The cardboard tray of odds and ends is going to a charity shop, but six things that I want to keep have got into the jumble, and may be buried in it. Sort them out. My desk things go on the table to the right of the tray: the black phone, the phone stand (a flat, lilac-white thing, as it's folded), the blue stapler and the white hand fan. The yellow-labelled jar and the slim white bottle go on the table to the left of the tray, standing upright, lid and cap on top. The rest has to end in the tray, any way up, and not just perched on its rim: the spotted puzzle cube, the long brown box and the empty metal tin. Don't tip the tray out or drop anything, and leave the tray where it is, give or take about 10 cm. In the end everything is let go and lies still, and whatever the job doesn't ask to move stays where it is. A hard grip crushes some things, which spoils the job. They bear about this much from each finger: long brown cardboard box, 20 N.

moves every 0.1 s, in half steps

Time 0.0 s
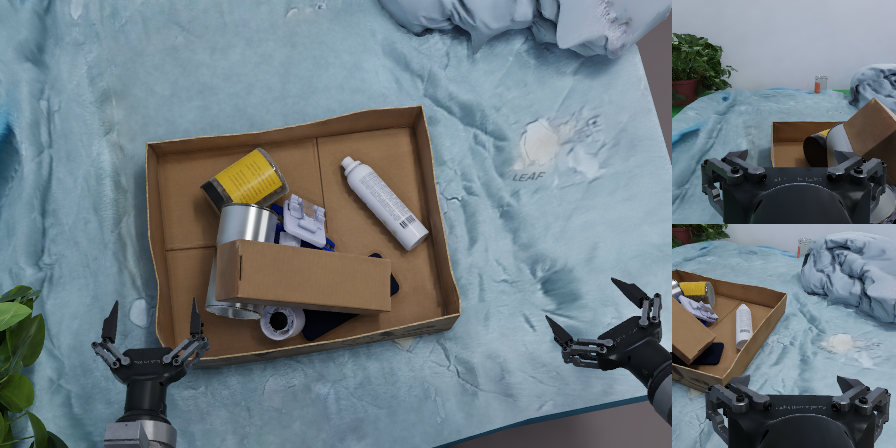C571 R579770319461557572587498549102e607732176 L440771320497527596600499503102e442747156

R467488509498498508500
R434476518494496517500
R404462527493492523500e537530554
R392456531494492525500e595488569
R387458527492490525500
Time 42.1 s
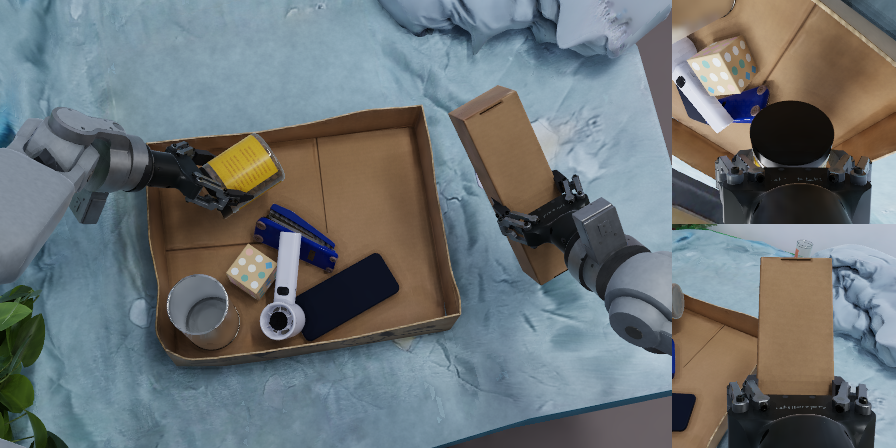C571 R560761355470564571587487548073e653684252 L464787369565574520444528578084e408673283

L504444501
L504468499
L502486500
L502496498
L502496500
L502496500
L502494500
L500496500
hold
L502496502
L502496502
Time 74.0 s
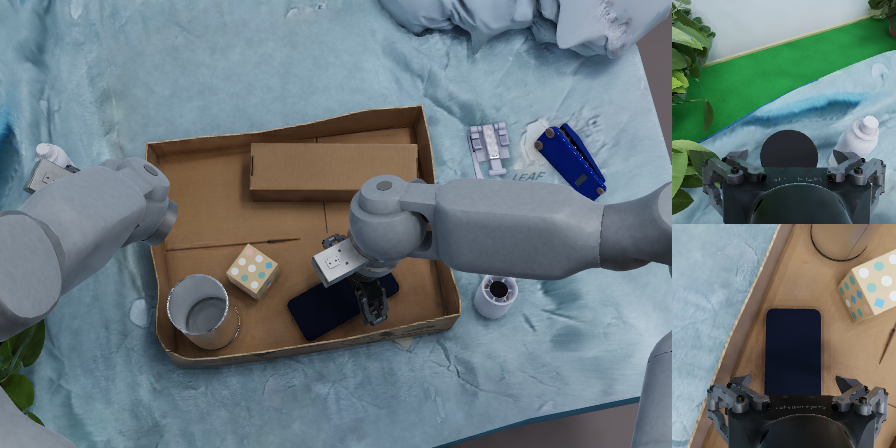C571 R503810328483598495450496587100e599706315 L393776349438575522532499595101e431641285

R498520500
R498514498
R498508500500500500460
R498502500500500500460e495492505
R500500500500500500460e497490505
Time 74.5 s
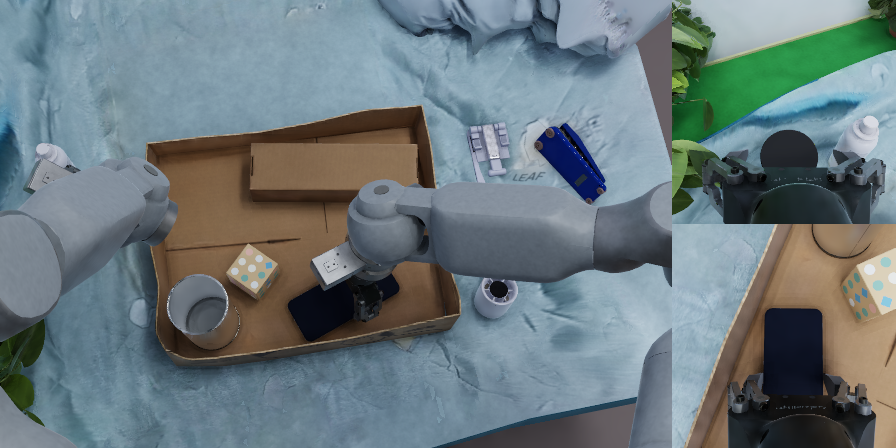C571 R502813328483598495451496587072e597707315 L393776349438575522532499595101e431641285

R502498502502500500460
R500498502502500500460
R500498502500500500460
R500486502
R502474502
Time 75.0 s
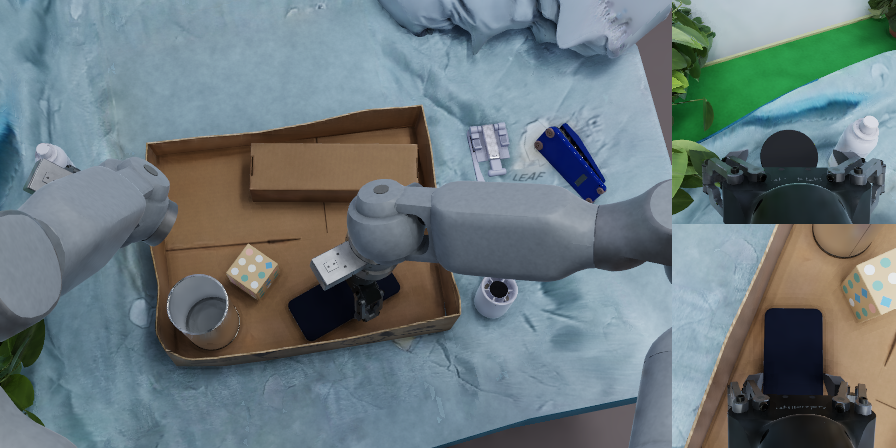C571 R503812328483598495450496587072e598706315 L393776349438575522532499595101e431641285

R500452502
R498438502
R495428503
R495426503
R495434503
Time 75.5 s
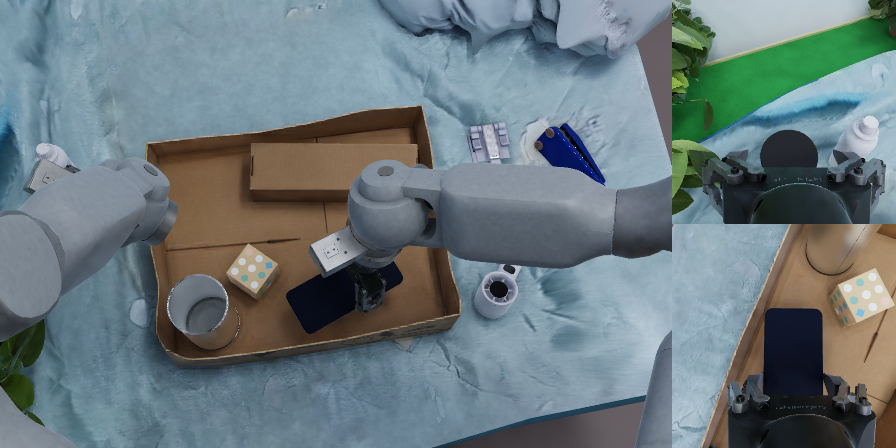C571 R502797328483598495451496587072e600698316 L393776349438575522532499595101e431641285

R499446504e495430511
R503472505
R501490504
hold
hold
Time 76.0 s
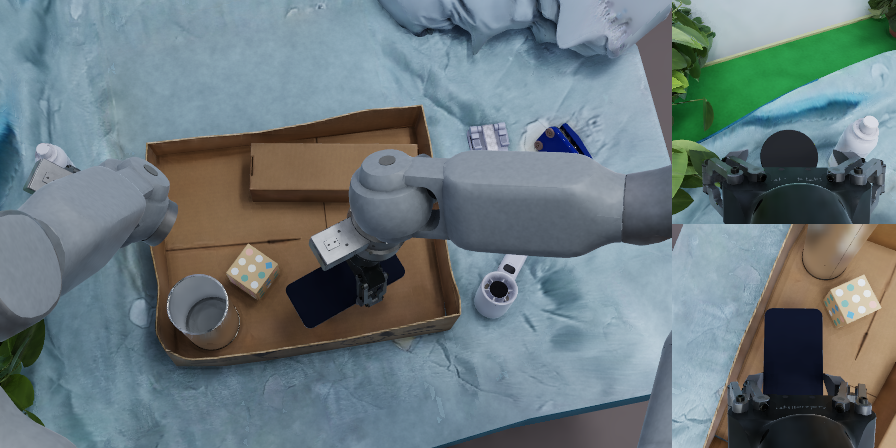C571 R503792328483598495451496587072e601689317 L393776349438575522532499595101e431641285

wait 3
R532486503500498500490
R567474505498496500490
R602470513498498498490
R614470512498496498490
R621478511
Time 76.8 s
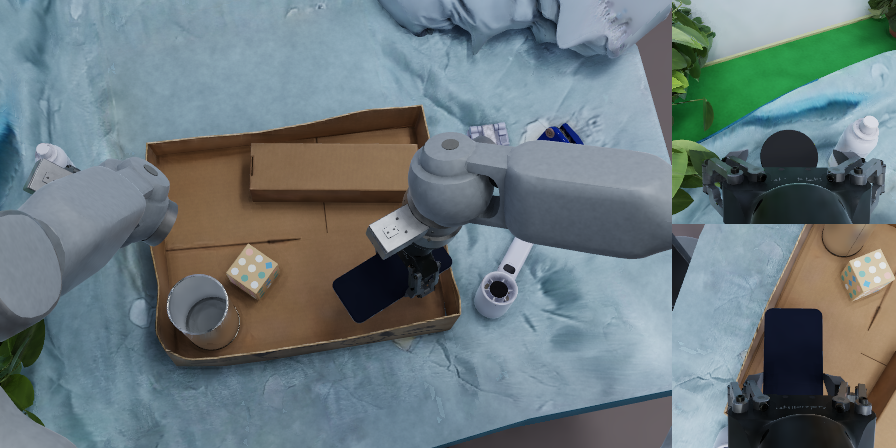C571 R522785330483598493447497585072e615683309 L393776349438575522532499595101e431641285

R621486511498498500490
R621494509498496500490
R622496512
R623500510498498500490
R623502510496498499490e562514426
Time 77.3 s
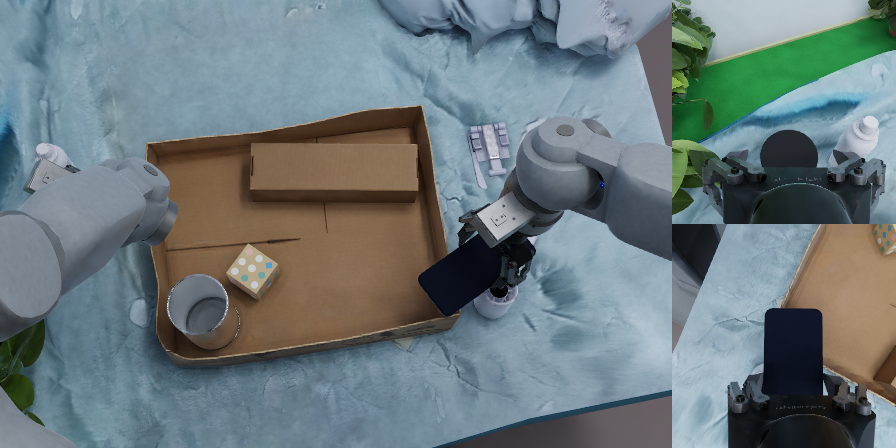C571 R553784332484598491442498582072e634680292 L393776349438575522532499595101e431641285

R622508512498498498490e555520431
R620514513498500500490
R619526511498500500490
R621536511498500500490
R609558507496500499490
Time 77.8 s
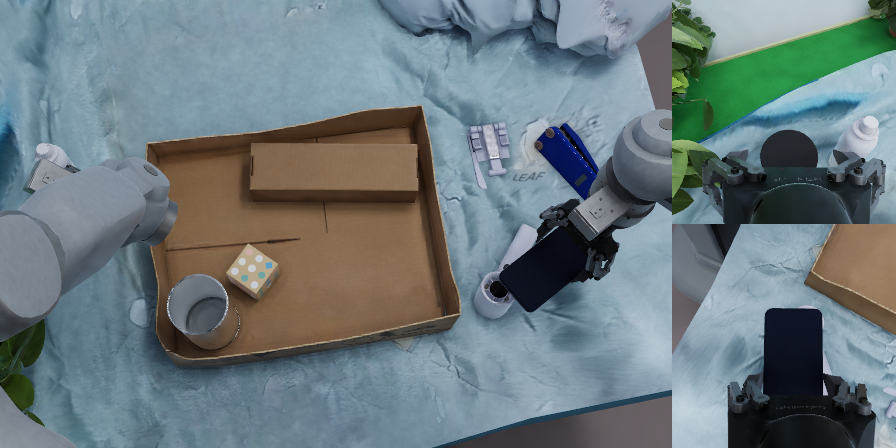C571 R581790335484598489439499579072e644683278 L393776349438575522532499595101e431641285

R601574509498500498490
R578586501
R560590499497500497490
R534576495e491530514
R515560497e491530512
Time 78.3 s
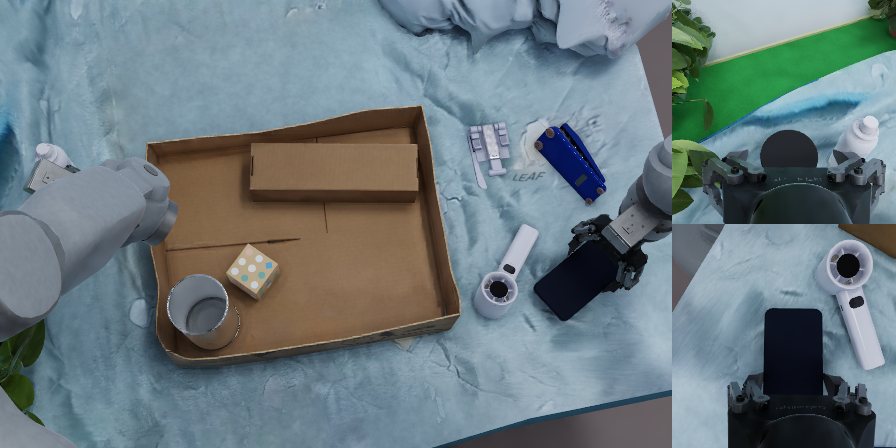C571 R595809336485598488438501579072e643688279 L393776349438575522532499595101e431641285

R502540498
R502526500
R504512501
R504506499
R504504499
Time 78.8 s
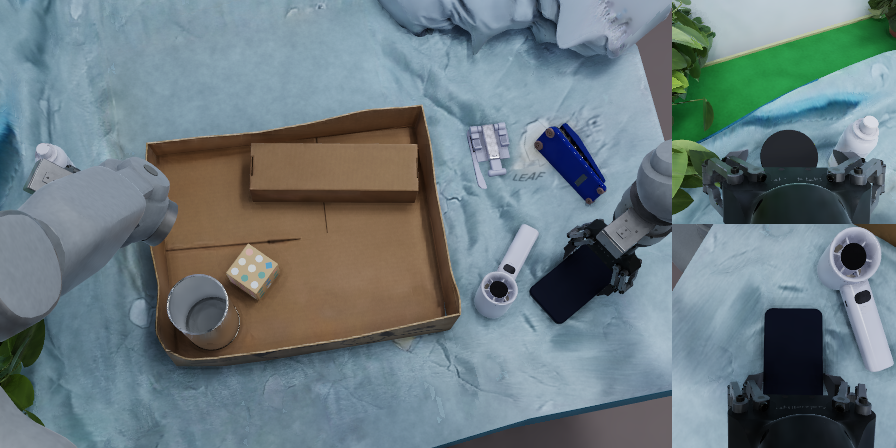C571 R595813336485598487438501579072e642690280 L393776349438575522532499595101e431641285

R504502499
R504502499
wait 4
R500500500500502500522
R500500500500502500522
R500500500500500500519
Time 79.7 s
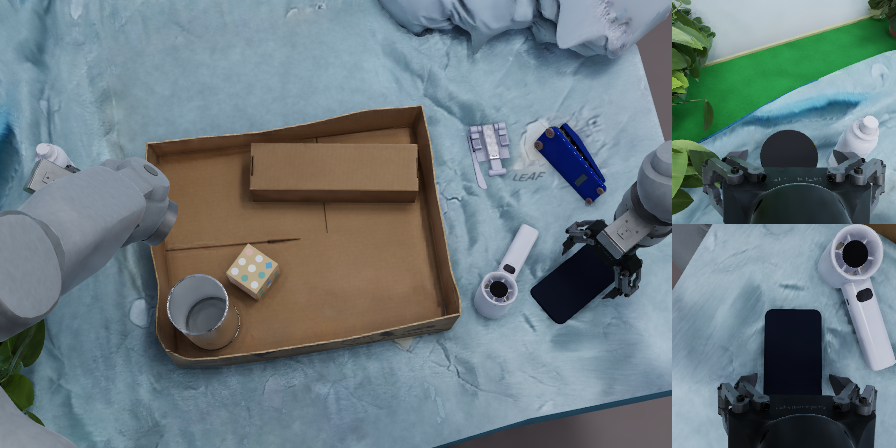C571 R595814336485598487439501579089e643690280 L393776349438575522532499595101e431641285

R500500500500500500507
hold
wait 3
R503468503
R507438506
R507416514
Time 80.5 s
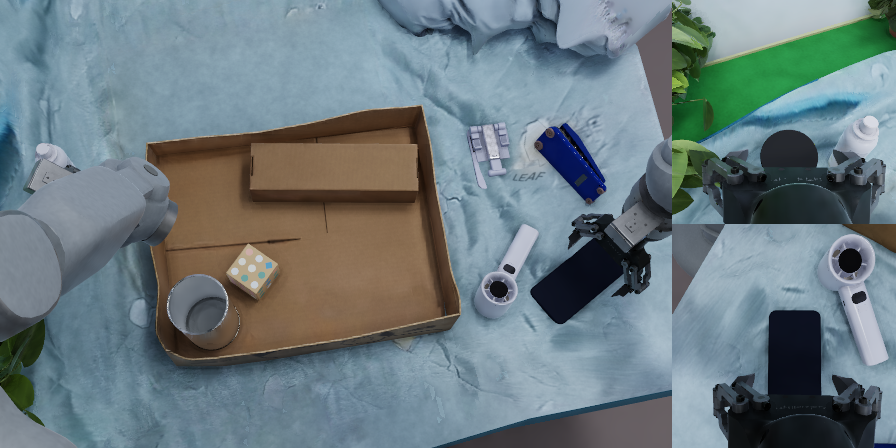C571 R597806336486598487439502579093e644688277 L393776349438575522532499595101e431641285

R505414513
R506430512
R502448509
R501468504
R501478504
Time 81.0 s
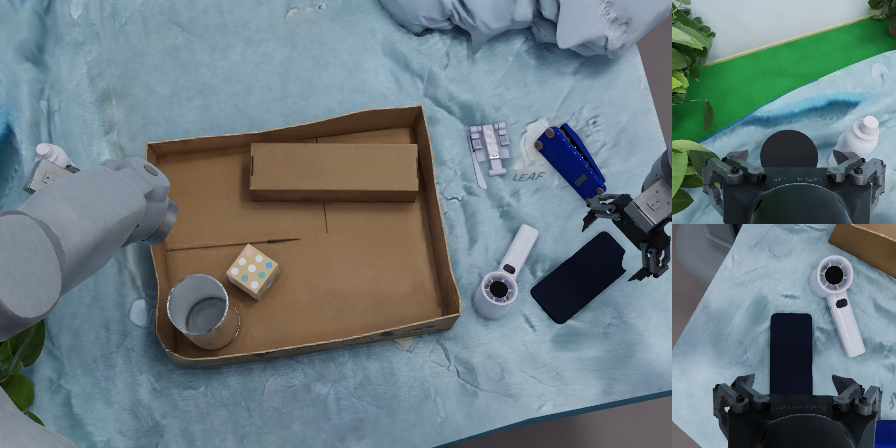C571 R598793338485598487439501579093e646685273 L393776349438575522532499595101e431641285

R500488502
R500494502
hold
hold
hold
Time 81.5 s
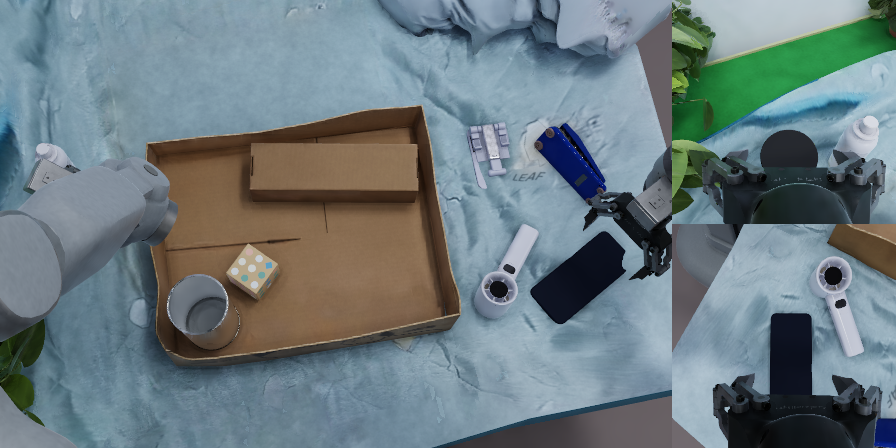C571 R598792338485598487439501579093e646685273 L393776349438575522532499595101e431641285

hold
hold
hold
hold
hold
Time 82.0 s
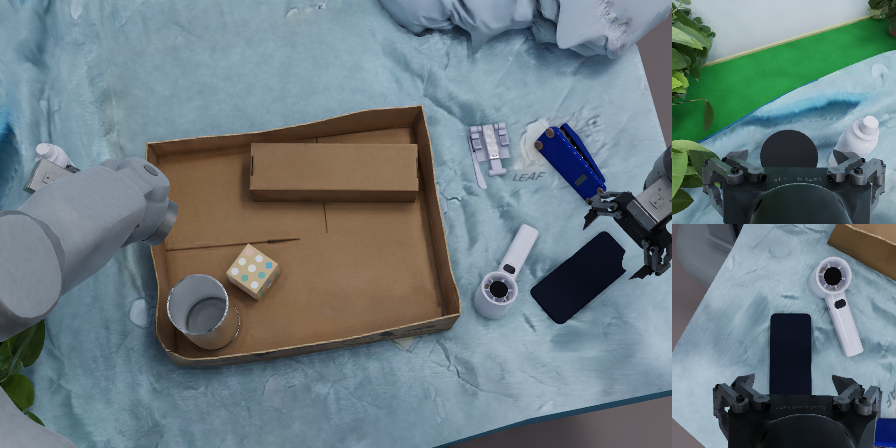C571 R598791338485598488439501579093e646685273 L393776349438575522532499595101e431641285

hold
hold
hold
hold
hold
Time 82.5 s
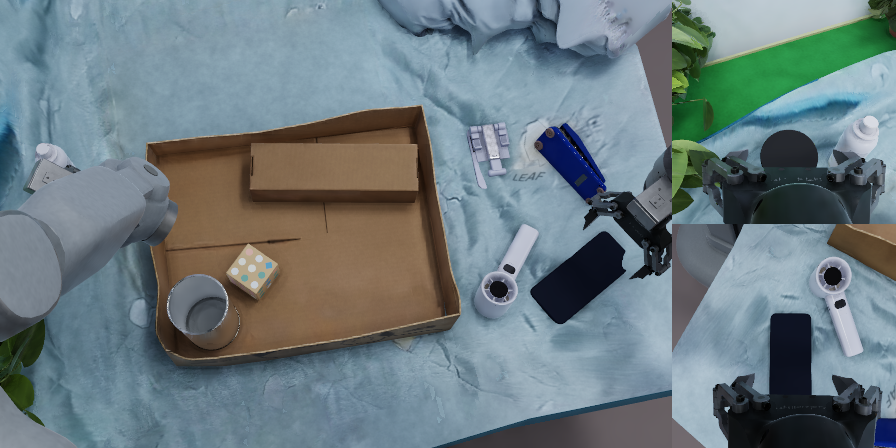C571 R598791338485598488439501579093e646685273 L393776349438575522532499595101e431641285

done
